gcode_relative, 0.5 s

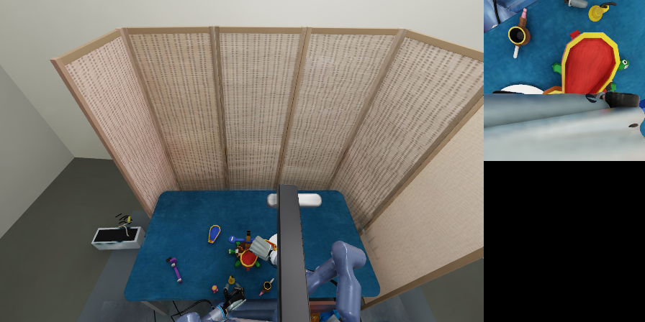R 357 10 213, 4 5 -100, 40 92 7, 13, tips -31 90 126, -30 125 129, -28 83 92, -42 84 79, -72 97 93. L 237 140 46, 91 32 -26, 21 -91 -36, 36, tips 18 77 126, 15 136 127, 15 85 84, 29 85 71, 58 99 87. Camera -56 73 1302, 70 4 -72, 5 -100 0

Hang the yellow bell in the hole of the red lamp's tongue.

T1 G91 G1 X0.0 Y0.0 Z0.0 A0.0 B0.0 C0.0 S17.8
T2 G91 G1 X26.5 Y8.7 Z-7.4 A0.0 B0.0 C0.0 S33.4
